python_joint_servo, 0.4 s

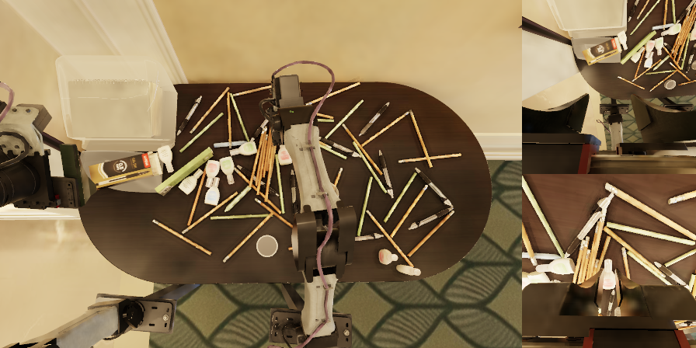R joints 12 134 114 -49 0 -2, 498 -127 41, 36 8 -93, 23 -97 1, 23. L joints 11 86 111 -88 6 9, 276 275 303, 47 -1 -88, 1 -100 2, 87. Camera 195 -85 822, 24 2 -97, 8 -100 0
right.servo_j([0.207, 2.336, 1.997, -0.861, 0.000, -0.033])
right.gripper.move(0.023)
left.servo_j([0.200, 1.502, 1.937, -1.529, 0.101, 0.160])
left.gripper.move(0.087)

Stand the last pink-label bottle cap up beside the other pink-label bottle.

right.servo_j([0.210, 2.358, 1.987, -0.849, -0.002, -0.030])
right.gripper.move(0.022)
